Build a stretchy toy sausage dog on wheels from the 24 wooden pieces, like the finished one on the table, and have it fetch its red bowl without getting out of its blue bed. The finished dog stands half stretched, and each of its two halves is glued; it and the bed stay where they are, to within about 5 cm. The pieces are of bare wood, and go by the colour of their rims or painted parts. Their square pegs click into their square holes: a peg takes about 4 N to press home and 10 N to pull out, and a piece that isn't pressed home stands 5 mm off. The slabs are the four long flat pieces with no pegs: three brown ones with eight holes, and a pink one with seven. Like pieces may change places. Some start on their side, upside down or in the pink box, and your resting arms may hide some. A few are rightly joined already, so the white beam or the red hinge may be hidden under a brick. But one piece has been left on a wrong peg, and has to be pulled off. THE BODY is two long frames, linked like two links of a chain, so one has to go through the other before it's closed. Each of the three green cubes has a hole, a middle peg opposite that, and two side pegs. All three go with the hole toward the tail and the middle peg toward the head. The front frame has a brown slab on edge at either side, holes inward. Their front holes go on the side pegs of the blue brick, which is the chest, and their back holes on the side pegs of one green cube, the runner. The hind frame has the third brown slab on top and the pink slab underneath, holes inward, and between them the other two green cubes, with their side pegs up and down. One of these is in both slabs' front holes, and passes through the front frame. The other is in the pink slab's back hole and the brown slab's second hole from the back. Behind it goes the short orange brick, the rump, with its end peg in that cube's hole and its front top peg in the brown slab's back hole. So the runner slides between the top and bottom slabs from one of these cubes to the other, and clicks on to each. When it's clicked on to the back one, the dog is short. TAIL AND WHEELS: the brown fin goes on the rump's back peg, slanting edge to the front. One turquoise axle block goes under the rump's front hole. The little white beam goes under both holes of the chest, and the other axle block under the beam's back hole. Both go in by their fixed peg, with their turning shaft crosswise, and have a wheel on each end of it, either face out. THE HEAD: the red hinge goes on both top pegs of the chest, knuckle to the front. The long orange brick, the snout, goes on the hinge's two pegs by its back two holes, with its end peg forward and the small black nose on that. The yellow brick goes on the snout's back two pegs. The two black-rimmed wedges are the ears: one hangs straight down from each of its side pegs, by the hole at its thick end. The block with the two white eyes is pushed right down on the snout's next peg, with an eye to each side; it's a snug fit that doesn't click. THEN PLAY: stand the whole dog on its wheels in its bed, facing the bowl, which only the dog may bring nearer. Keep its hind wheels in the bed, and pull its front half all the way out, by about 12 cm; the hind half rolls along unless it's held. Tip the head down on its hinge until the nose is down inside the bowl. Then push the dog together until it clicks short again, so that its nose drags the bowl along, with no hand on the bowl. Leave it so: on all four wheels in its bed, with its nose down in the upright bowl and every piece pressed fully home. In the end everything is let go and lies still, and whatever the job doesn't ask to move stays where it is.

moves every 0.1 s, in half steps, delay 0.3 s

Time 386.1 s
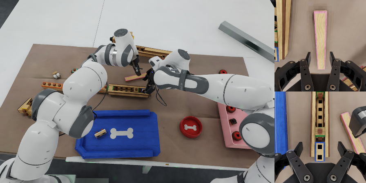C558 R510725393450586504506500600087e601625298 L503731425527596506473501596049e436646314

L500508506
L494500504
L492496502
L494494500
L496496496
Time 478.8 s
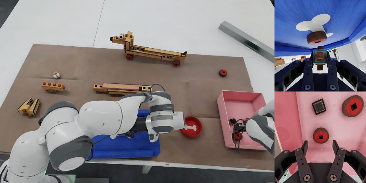C558 R642730325499600499600501493065e617614220 L477732332412548505481474405032e445635292

Re508502498
Re508504496
hold
R496496502
R498494502
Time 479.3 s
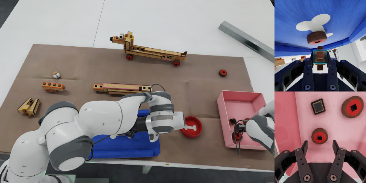C558 R643731325500600499600500496065e618613221 L477732332412548505481474405032e445635292

R500494500
R500494500
R500494500
R500494500
R500494500
R498496500
R498496498
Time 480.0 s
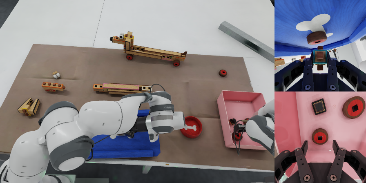C558 R643732325500600499600500497065e618614221 L477732332412548505481474405032e445635292

R496496498
R496496498
R498498498
R498498498
hold
hold
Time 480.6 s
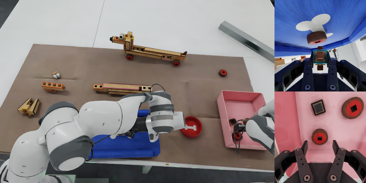C558 R643731325500600499600500496065e618614221 L477732332412548505481474405032e445635292

hold
hold
hold
hold
L500504498
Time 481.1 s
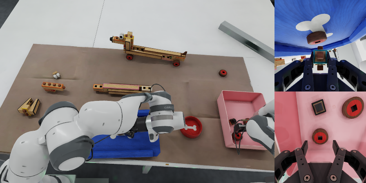C558 R643731325499600499600501496065e619614221 L477732332412548505480474405032e445635292

L500508498
L498510498
L498514498
L500516498
L500518498
L500520498
L500522498
L500524498
L500526498
L500524498
L500522498
L500520498
L500520498
L498518498
L498512498
L498506498
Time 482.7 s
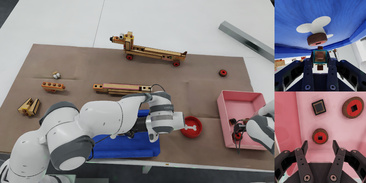C558 R643731325499600499600501496065e619614221 L477733332413548505480474406032e446636293

hold
hold
L500502500
hold
L500506500
L500508500
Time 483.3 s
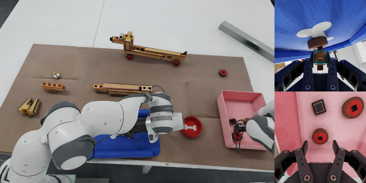C558 R643731325499600499600501496065e619614221 L477735331412548505480473406032e446637293

L500508500
L500508500
L500508500
L500508500
L500508500
L500508500
L500508500
L500508500
L500506500
L500506500
L506504498
L512504497
L518504495
L524504495
L524506501
L525506509
L521508511
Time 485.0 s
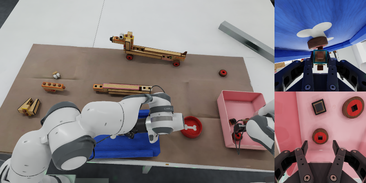C558 R643731325499600499600501496065e619614221 L477735331412548505481474405032e446637293

L521506517
L521506523
L519506523
L519506519
L521506517
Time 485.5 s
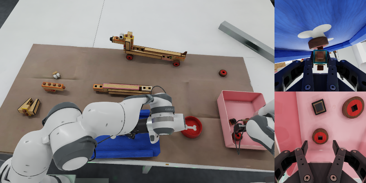C558 R643731325499600499600501496065e619614221 L478735331412548505480474405032e447637293

L519506515
L519506515
L519506515
L517506515
L517506515
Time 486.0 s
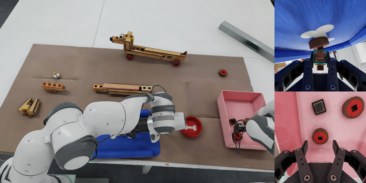C558 R643731325499600499600501496065e619614221 L479735332412548504481474405032e448638293

L517506515
L517506515
L517506515
L511504509504502494490
L504504504507502488490
L500504500509502483490
L498504498509504481490
L496504498511504475490
L494506496514502469490
L494506496514502469490
L492508496514500469490
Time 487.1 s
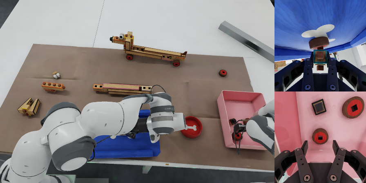C558 R643731325499600499600501496065e619614221 L479735332414550506481478404032e447636292

L492508496512500473490
L492510496511500475490
L492510496509500477490
L492510496507500478490
L492510494507498480490
